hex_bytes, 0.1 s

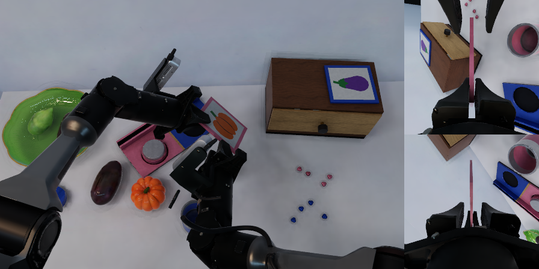R 20 654 333, 8 36 93, -60 76 -25, 26. L -13 652 407, 74 64 20, -59 77 -24, 5. Camera 855, -2 87 49, 100 2 0

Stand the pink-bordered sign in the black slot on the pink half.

86E7B67B578785E8CEBBA79F8837A17D87CF912FFF
